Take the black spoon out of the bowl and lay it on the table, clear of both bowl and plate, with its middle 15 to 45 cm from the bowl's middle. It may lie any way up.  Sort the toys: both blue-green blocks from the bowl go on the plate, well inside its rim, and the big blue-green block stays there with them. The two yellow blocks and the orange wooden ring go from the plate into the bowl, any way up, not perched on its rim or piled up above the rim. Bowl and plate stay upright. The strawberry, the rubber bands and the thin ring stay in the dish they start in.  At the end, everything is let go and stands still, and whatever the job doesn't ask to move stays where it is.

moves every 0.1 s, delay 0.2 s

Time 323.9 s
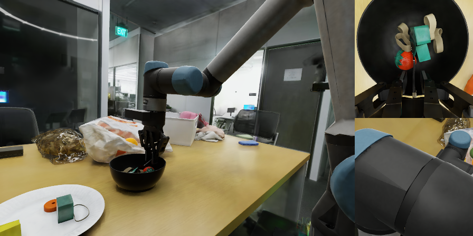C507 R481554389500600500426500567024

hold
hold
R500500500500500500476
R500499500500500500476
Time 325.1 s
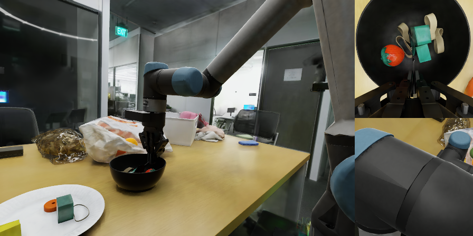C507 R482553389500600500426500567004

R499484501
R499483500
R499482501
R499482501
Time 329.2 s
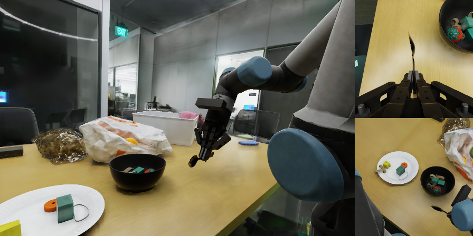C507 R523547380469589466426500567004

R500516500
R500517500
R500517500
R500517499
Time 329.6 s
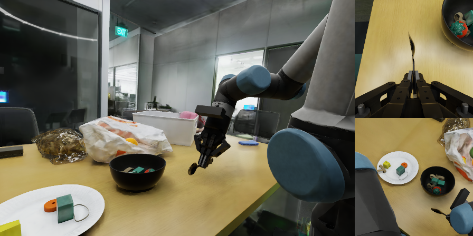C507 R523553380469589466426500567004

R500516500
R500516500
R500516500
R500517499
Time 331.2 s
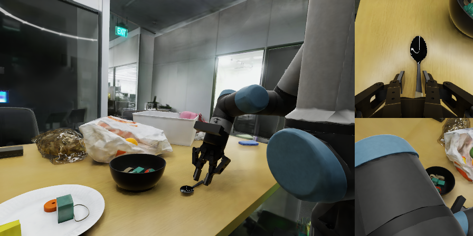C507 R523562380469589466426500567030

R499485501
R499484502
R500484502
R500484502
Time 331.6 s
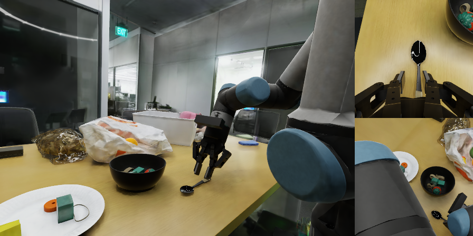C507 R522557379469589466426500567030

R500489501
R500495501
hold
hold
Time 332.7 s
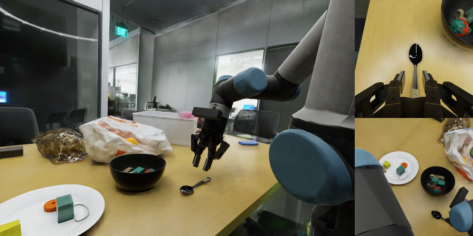C507 R519552383476592468423502564030

R423483519518488486500
R414483511519489490500
R414484500518491493500
R426487493515493496500
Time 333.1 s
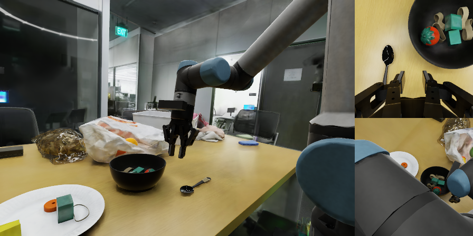C507 R490545390497599489414503552030

R450492491510496498500
R477497495505498499500
R494500499
hold
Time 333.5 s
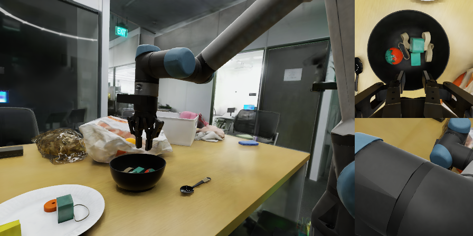C507 R473542388500600500412500547030

hold
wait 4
R500505500
R500511501
R500515501
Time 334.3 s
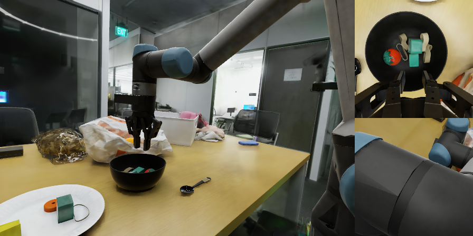C507 R473543388500600500412500547030

R501516500
R501516500
R501517500
R501516500
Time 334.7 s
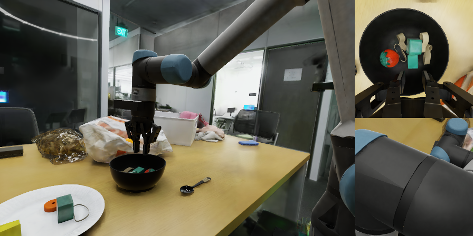C507 R473548388500600501412500547030

R502516499499499500500
R502516499
R502517499
R502517499
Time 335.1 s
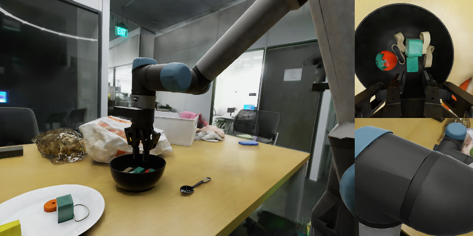C507 R473553388500600500411500547030

R502517499
R502514499
R502512500
R502508499
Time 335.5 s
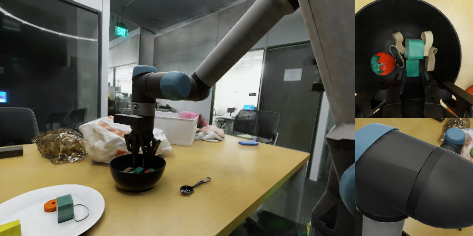C507 R473559388500600500411500546030

R501507499
R501504499
R502504499
R502502499
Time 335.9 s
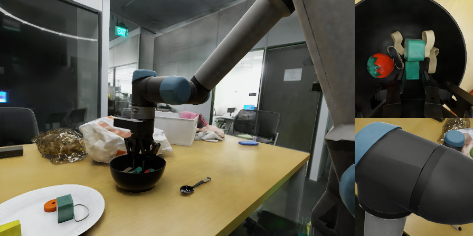C507 R473561388500600500411500547030

R502502499
hold
R501501500
R501500500500499500489
R500500500500499500489
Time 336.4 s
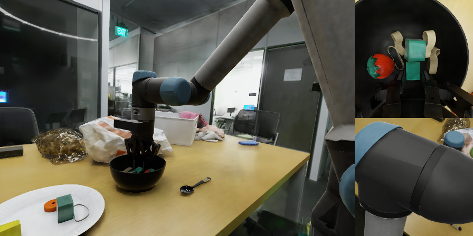C507 R473561388500600500411500547030

R500500500500500500490
hold
R500499500500500500478
R500499500500499500478
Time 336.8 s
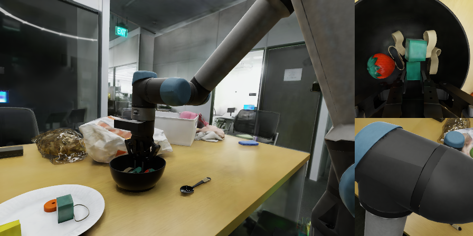C507 R473561388500600500411500546022

R500496500500500500478
R500492500
R500487500
R499484500
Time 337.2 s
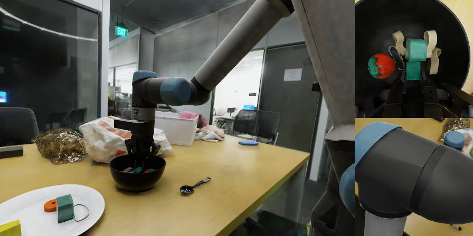C507 R473561388500600500411500546022

R499482501
R499481501
R499481501
R498481501
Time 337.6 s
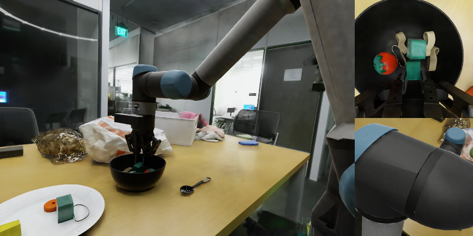C507 R474555388500600499411501546022

R498481501
R499480501
R499480500
R499481501
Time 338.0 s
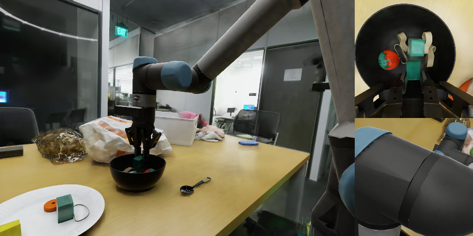C507 R473550388500600499411501546022

R498481501
R499481501
R499480500
R499481500
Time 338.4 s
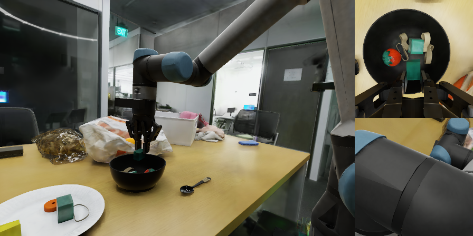C507 R473543388500600499411501546022

R498481500
R498481501
R499486500
R499492500
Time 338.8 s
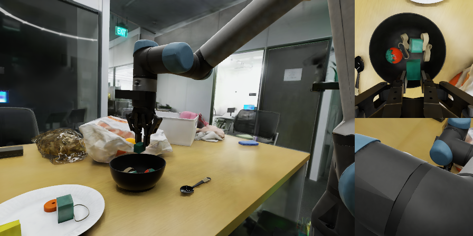C507 R473538388500600499411501546022

R499497500
R499498500
R499498500
R499498500
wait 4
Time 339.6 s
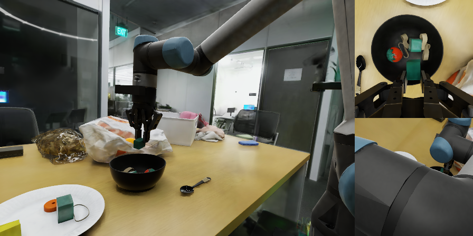C507 R473536388500600500411500546022

R491502489500497500490
R469508460500492500490
R443517419500485500490
R430526383500480500490
R436530365500478500490
R453529372500480499490
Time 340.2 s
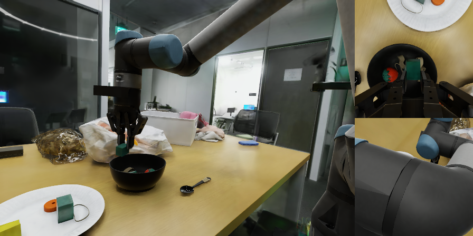C507 R457540364500600500405500532022

R473521408500486499490
R489512457500493499490
R498505490
R500503501
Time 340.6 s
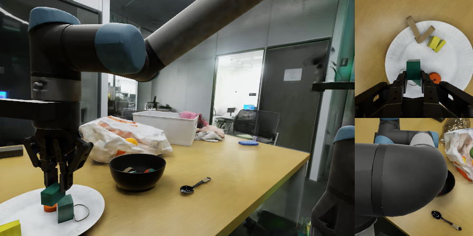C507 R444548328500600500401500513022

R500503501
R500503501
R500502500
hold
hold
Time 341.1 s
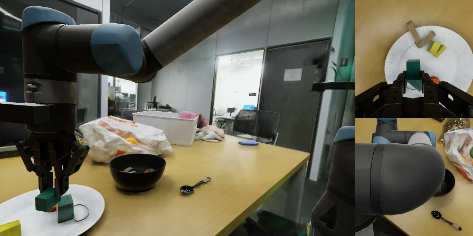C507 R444548328500600500401500513022

hold
R498503498
R495506496
R495510496
R496511497
R499513499
R500514499
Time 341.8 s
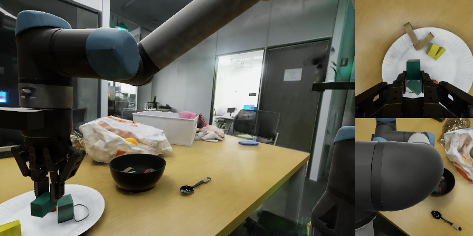C507 R442552327500600500401500513022

R501511499
R501511499
R501511499
R502512500
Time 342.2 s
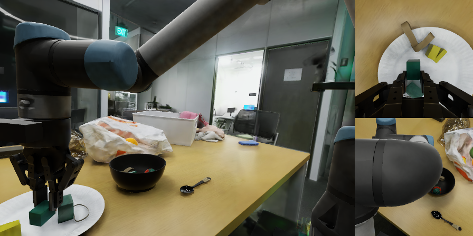C507 R442555327500600500401500513022

R502511500
R502510499
R501509499
R502507499
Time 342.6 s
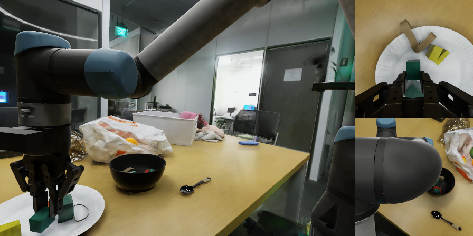C507 R442558327500600500401500513022

R502504500
R502502500
R502501500500500500514
R502501500500500500513
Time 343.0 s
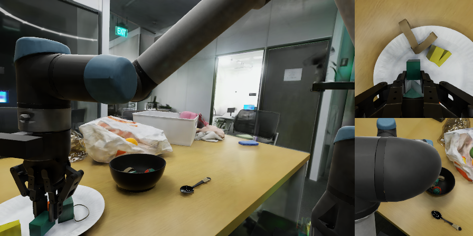C507 R442560327500600500401500513022

R501500500500500500513
R500498500500500500507
R500494500
R500490500
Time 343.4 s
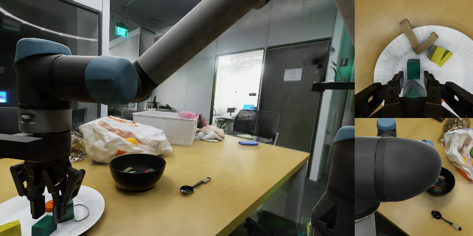C507 R442560327500600500401500513035

R500487500500500500509
R499487500500500500509
R499487500500500501508
R499487500
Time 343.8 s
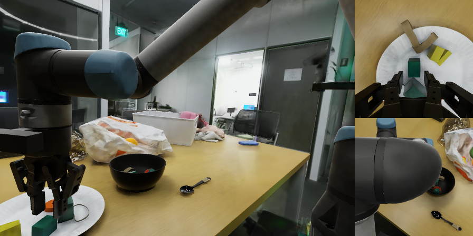C507 R443557327501600500401501513044

R499490500
R500494500
R499497500
R499497500
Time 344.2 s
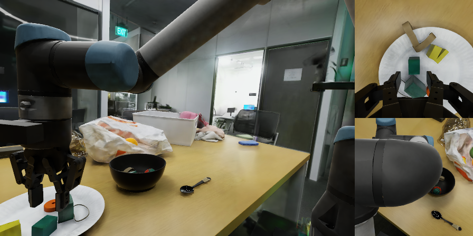C507 R442555327500600500401500513044

R499497500
R500498500
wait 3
R500499501
R501499504500498500500
R502498510500495500500
R504497515500491500500
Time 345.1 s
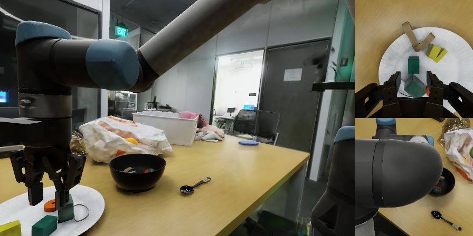C507 R442554327500600500401500512044

R506495520500488499500
R508495524500486499500
R510494528500484500500
R511494531500482500500
